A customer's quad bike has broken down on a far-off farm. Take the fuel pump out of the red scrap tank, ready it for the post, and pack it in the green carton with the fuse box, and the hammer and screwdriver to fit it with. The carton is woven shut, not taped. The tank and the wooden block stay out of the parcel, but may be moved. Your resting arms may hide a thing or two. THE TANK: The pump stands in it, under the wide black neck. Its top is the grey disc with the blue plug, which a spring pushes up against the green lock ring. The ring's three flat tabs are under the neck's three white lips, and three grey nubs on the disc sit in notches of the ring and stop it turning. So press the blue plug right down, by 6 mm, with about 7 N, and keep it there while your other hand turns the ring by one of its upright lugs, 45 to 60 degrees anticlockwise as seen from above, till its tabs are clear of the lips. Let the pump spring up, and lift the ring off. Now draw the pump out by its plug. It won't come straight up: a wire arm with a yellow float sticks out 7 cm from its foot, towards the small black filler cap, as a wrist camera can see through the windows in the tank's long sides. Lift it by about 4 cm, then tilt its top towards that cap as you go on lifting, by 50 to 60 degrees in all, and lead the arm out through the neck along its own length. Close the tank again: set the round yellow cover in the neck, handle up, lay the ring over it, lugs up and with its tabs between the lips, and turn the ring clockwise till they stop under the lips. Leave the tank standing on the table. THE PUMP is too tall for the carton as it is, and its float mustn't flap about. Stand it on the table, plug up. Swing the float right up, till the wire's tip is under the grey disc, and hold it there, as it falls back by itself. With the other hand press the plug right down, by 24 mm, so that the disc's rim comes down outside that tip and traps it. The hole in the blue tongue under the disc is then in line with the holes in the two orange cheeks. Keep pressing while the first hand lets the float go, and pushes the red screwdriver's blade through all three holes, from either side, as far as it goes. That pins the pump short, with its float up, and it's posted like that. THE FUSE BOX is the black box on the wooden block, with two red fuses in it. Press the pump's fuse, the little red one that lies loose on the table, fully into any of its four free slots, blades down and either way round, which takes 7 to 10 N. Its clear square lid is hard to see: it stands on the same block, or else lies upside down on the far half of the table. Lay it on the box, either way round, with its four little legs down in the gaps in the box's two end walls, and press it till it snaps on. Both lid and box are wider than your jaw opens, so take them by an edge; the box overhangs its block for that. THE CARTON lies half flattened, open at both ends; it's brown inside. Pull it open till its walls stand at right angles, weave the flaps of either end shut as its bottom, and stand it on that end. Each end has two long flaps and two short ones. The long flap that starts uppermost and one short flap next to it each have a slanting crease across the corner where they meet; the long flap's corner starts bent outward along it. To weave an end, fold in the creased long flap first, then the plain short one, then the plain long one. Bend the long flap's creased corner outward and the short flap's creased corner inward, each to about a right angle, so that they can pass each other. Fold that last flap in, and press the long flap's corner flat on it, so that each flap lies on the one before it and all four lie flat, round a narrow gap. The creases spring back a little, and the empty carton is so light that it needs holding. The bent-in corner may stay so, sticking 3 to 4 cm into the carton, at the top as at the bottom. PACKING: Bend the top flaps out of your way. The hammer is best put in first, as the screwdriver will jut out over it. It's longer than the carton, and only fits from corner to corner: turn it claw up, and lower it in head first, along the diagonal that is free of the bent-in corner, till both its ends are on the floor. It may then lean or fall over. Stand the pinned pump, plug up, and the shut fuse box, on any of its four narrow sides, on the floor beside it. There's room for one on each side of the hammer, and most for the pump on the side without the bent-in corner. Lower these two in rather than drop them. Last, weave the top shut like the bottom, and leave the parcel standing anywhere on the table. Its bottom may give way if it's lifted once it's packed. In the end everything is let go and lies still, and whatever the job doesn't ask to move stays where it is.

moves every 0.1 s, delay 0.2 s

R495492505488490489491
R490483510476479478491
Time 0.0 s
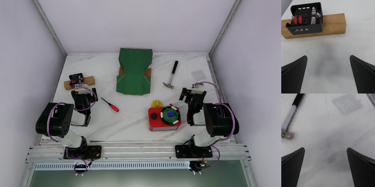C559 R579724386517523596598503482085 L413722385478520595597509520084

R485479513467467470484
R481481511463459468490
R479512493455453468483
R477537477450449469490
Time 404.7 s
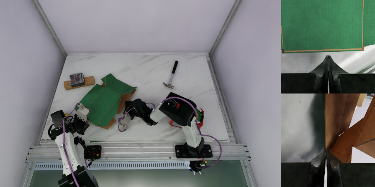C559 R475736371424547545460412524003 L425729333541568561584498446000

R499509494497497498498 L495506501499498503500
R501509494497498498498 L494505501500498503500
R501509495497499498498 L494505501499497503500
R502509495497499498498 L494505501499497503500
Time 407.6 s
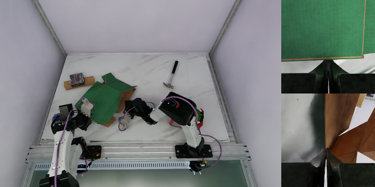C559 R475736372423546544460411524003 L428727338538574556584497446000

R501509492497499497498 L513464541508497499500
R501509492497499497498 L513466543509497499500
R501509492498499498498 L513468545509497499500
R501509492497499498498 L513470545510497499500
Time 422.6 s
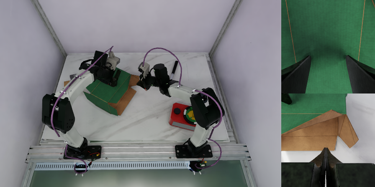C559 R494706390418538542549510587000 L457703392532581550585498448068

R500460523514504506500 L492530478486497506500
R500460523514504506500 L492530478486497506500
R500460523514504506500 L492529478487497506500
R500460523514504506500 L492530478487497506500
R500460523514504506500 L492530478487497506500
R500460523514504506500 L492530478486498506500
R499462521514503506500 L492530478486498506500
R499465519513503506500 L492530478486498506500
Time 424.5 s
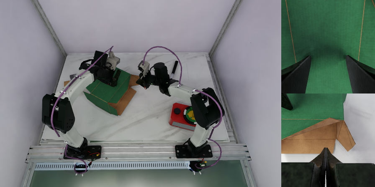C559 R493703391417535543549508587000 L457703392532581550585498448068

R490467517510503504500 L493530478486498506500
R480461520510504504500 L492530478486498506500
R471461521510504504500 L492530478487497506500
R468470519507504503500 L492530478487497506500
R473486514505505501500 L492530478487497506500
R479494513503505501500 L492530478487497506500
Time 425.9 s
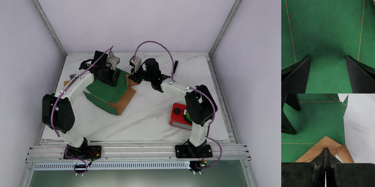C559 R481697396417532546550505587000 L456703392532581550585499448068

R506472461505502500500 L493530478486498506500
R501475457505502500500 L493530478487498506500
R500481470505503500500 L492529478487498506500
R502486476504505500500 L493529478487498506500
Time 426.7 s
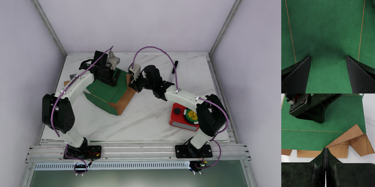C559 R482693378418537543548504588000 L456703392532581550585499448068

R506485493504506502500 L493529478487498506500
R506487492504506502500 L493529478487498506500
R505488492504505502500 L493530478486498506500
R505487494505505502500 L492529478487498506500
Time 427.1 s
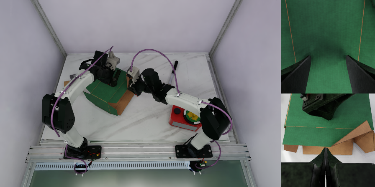C559 R481693372419539543548504588000 L456703392532581550585499448068

R505485496505505502500 L493529478487498506500
R505486496505505502500 L493530478487498506500
R505486495505505502500 L493530478487498506500
R505486497505505502500 L493530478487498506500
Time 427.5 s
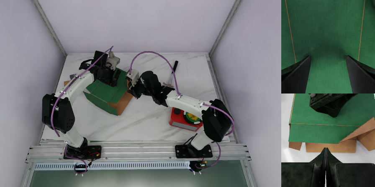C559 R481693369419540543548504587000 L456703392532581550585499448068

R506487501504505503500 L493530478487498506500
R506486504505505503500 L493529478487498506500
R507487505505505503500 L493529478487498506500
R507487505505504503500 L492529478487498506500
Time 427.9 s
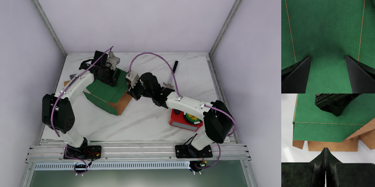C559 R480693366419541543548503587000 L456703392532581550585499448068

R506487505505504503500 L493529478487498506500
R506486505505504503500 L493529478487498506500
R506486505505504503500 L493529478487498506500
R506486505505504503500 L492530478487498506500
R506485505505504504500 L493530478487498506500
R505485506505504504500 L492530478487498506500
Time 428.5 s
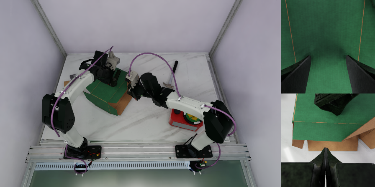C559 R481693366420541543549504587000 L456703392532581550585499448068

R505485506505504504500 L493529478487498506500
R505485506505504504500 L493530478487498506500
R505485506505504504500 L493529478487498506500
R505484506506504504500 L493529478487498506500
R505485505505504504500 L493530478487498506500
R503487505505503503500 L493529478487498506500
R501490505504502503500 L493529478487498506500
R501493505503502502500 L493530478487498506500
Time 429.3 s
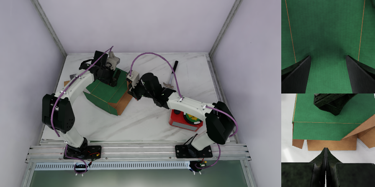C559 R482692366420540545550503587000 L456703392532581550585499448068

R500493505503502502500 L493529478487498506500
R500493504503502502500 L492530478487498506500
R500493504503502502500 L493530478487498506500
R500493505503502502500 L493530478487498506500
R501493505503502502500 L492530478487498506500
R501493505503502502500 L493529478487498506500
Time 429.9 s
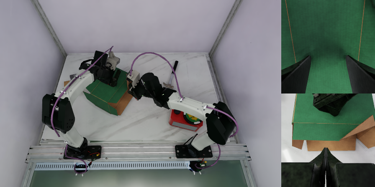C559 R482691366420539546551502586000 L456703392532581550585499448068

R500493505503502502500 L493529478487498506500
R488500510503501502500 L492530478486498506500
R477507516503501502500 L492530478487498506500
R467513521503501502500 L493529478487498506500
R460517524503501502500 L493529478487498506500
R470514519504502504500 L492529478487498506500
R482508514506502506500 L493530478486498506500
R489507511507502507500 L493530478487498506500
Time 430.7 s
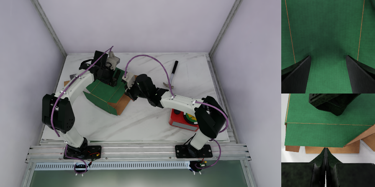C559 R476701369422544544550503586000 L456703392532581550585499448068

R492514509506502506500 L493529478487498506500
R488522511505501504500 L493530478487498506500
R484528513503501503500 L493530478487498506500
R479524515503501502500 L493530478487498506500
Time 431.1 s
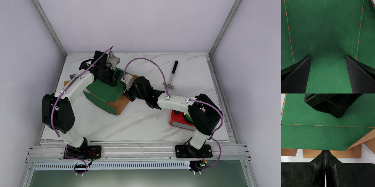C559 R473705371421540546551502586000 L456703392532581550585499448068

R476518516503501502500 L493529478487498506500
R475507516504501503500 L493530478487498506500
R473494518505501505500 L493529478487498506500
R477484517506501506500 L493530478487498506500
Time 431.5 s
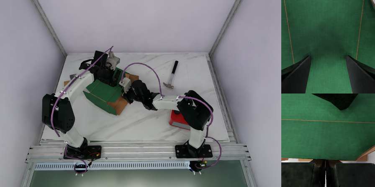C559 R470716373422543545551503586000 L456703392531581550585499448068

R481482514506501506500 L493530478487498506500
R498485500505502505500 L493529478487498506500
R513488488505503504500 L493530478487498506500
R514493468505508504500 L493530478487498506500
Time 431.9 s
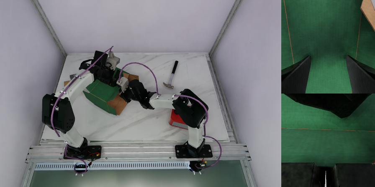C559 R467717375421542546551502586000 L456703392531581550585499448068

R511495452505513504500 L493530478487498506500
R499491446506518506500 L493529478487498506500
R496493447506522507500 L493529478487498506500
R502497454505526506500 L493530478487498506500
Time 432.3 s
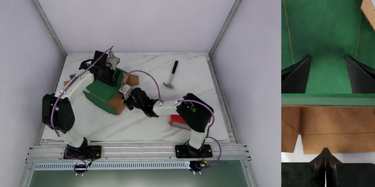C559 R471720362424543549554501584000 L456703392531581550585499448068

R507499459505529506500 L493530478487498506500
R500495478505526506500 L493530478487498506500
R491492495504523506500 L493529478487498506500
R480492518503518505500 L493530478487498506500
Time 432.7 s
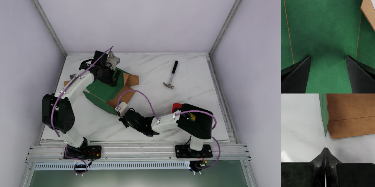C559 R469723341431542559565498576000 L456703392531581550585499448068

R469494532503514504500 L493529478487498506500
R474497534502509502500 L493529478487498506500
R485499536502507501500 L493529478487498506500
R500500537502505500500 L493529478487498506500
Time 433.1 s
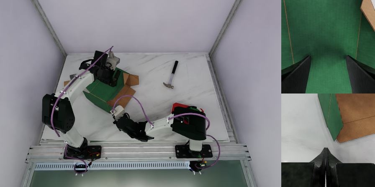C559 R462722341437537568574500568000 L456703392531581550585499448068

R504499536502503500500 L493529478487498506500
R499498535 L493529478487498506500
R494498536 L493530478487498506500
R487497533 L493529478487498506500
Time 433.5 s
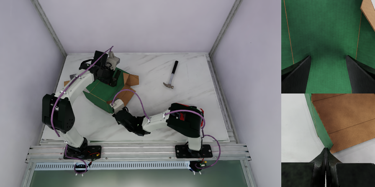C559 R463722351441537572578501563000 L456703392531581550585499448068

R482496530503498500500 L493529478487498506500
R479494524503498500500 L493529478487498506500
R478494520503498500500 L493529478487498506500
R483495515 L493530478487498506500
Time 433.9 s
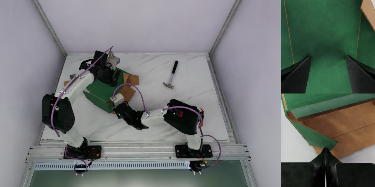C559 R462723359442538572578501562000 L456703392531581550585499448068

R488496511 L493529478487498506500
R506498501503499499500 L493529478487498506500
R520498492504498498500 L493530478487498506500
R527503494513490489514 L493529478487498506500
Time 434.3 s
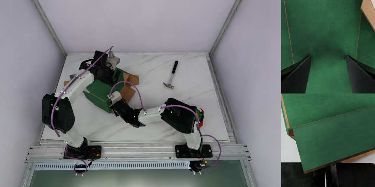C559 R458723362442538572578500563000 L456703392531581550585499448068

R528501498522481481507 L493529478487498506500
R518493507531473477508 L493529478487498506500
R514492512536468474500 L493529478487498506500
R514493513539466471507 L493529478487498506500
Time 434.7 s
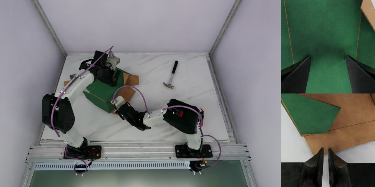C559 R467729359440541569570485570008 L456703392531581550585499448068

R514493512540464470506 L493529478487498506500
R513493511541463470508 L493529478487498506500
R512494510541462469505 L493530478487498506500
R512494510541462469508 L493530478487498506500
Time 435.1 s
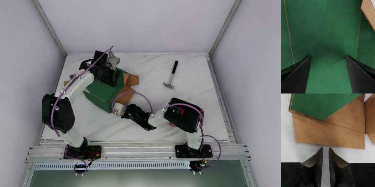C559 R475733361433543561536447577013 L456703392531581550585499448068

R511495509541461469505 L493529478487498506500
R512496508540461469508 L493529478487498506500
R512498508540461469505 L493530478487498506500
R506494505531470478500 L493530478487498506500
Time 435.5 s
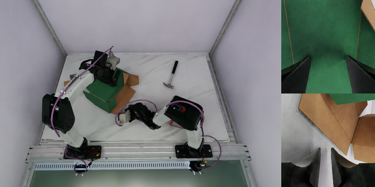C559 R482737364428548550489421560022 L456703392531581550585499448068

R501493501521479487500 L493530478487498506500
R496492498512487494500 L493529478487498506500
R495492498507492498500 L493530478487498506500
R496493498504495499500 L493529478487498506500
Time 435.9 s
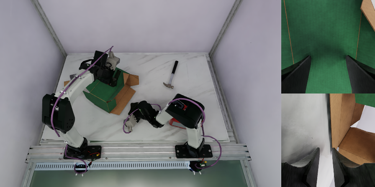C559 R485737367427552544459415533026 L456703392531581550585499448068

R497494499503496500500 L493530478487498506500
R498494499502497500500 L493529478487498506500
R498494499502497501500 L493529478487498506500
R498494499502497501500 L493529478487498506500
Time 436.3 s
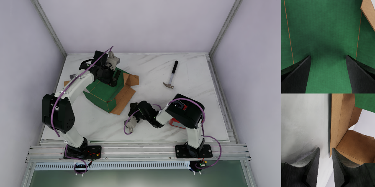C559 R485737366426552543457415529026 L456703392531581550585499448068

R498494499502498501500 L493529478487498506500
R498494499502498501500 L493530478487498506500
R498494499502498501500 L493530478487498506500
R498494500502498501500 L493529478487498506500
R498494500502498501500 L493529478487498506500
R498494500502498501500 L493529478487498506500
R498494500502498501500 L493530478487498506500
R498494500502498501500 L493530478487498506500
R498494499 L493530478487498506500
R499494500 L493529478487498506500
R499495500 L493529478487498506500
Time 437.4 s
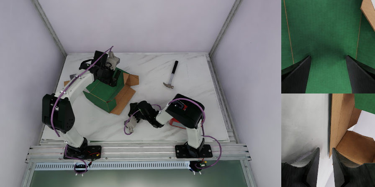C559 R484737366426552542456415528026 L456703392531581550585499448068

R500498500 L493530478487498506500
L493530478487498506500
L493529478487498506500
R499496503484501504500 L493529478487498506500
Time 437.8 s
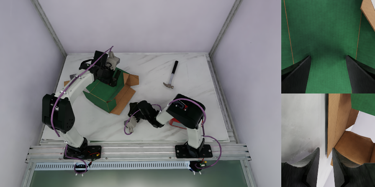C559 R484736366425551542457414527026 L456703392531581550585499448068

R497493507467503509500 L493529479487498506500
R494489510452505513500 L493530478487498506500
R489484512444506516500 L493529479487498506500
R488490504438505516500 L493529478487498506500
R491500494433503514500 L493530478487498506500
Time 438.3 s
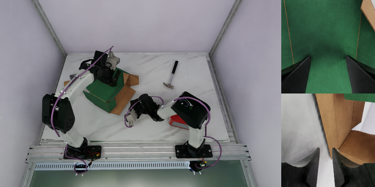C559 R484732371422554533465420548026 L456703392531581550585499448068

R492504490430502513500 L493530478487498506500
R492509489428501512500 L493529478487498506500
R494511488427501512500 L493529478487498506500
R494506487427501513500 L493529478487498506500
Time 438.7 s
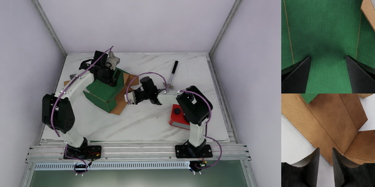C559 R481725377414549511482449584026 L456703392531581550585499448068

R493499489428501514500 L493530478487498506500
R491493492429501515500 L493529478487498506500
R491488496430501516500 L493530478487498506500
R490485500432501517500 L493529478487498506500
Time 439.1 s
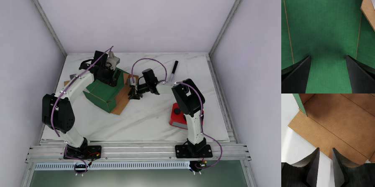C559 R479727378407536488490506599026 L456703392531581550585499448068

R484483506443500515500 L493529478487498506500
R478481512453499513500 L493529478487498506500
R471483510467498510493 L493530478487498506500
R466486507478498507493 L493530478487498506500
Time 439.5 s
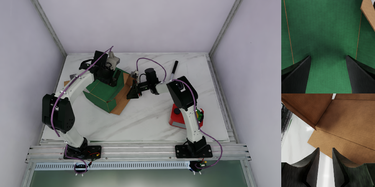C559 R477726379403514480491557582026 L456703392531581550585499448068

R465489500486499504486 L493529479487498506500
R464495493491499501490 L493529478487498506500
R463501492493500500489 L493529478487498506500
R463508495494501499495 L493529478487498506500
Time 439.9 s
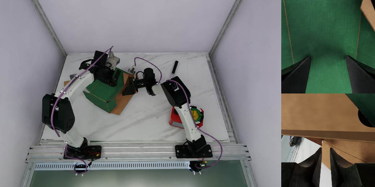C559 R470721381403502477485570570014 L456703392531581550586499448068

R466513492494502498492 L494530479487498506500
R468514487494501497500 L494529480487498505500
R472514481494500497500 L494529480488498505500
R475514479494500497500 L495529481488498505500
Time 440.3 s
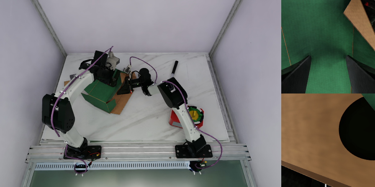C559 R462719381403500478484570570000 L456703391531582549586499448068

R479514477494500497500 L496529482489498505500
R482515477494500497500 L496529483489498504500
R492515477494500497500 L497529483489499504500
R501514476494500496500 L497528484490499504500
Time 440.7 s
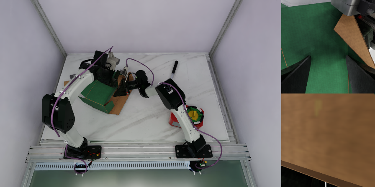C559 R457719377403500478484570570000 L455703391530583548586499449068

R508513478493500496500 L498527485491499504500
R511508481494501496500 L498526486491499503500
R510504482495501497500 L498524486492499503500
R510501482496501498500 L499523486492499503500
